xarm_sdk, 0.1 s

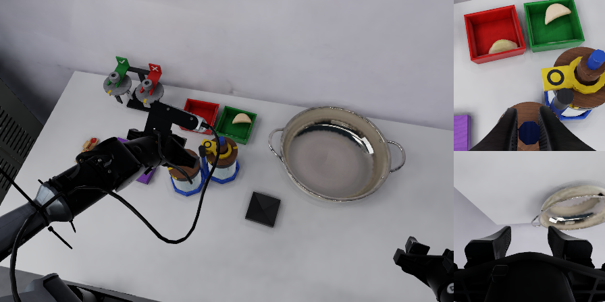R 212 -331 212, 67 -11 -73, 16 99 -1, 54. L 339 159 204, 65 -14 -75, -24 -97 -2, 13. Camera 22 -10 796, 47 10 -88, 20 -98 0
right.set_servo_cartesian([211.6, -331.0, 211.9, -179.5, 42.9, 171.2])
right.set_gripper_position(463)
left.set_servo_cartesian([339.1, 158.9, 204.0, -178.6, -41.4, -14.7])
left.set_gripper_position(109)

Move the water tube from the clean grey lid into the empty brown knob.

right.set_servo_cartesian([211.6, -331.0, 211.8, -179.6, 42.9, 171.2])
right.set_gripper_position(464)
left.set_servo_cartesian([339.3, 158.9, 190.4, -178.5, -41.4, -14.8])
left.set_gripper_position(77)
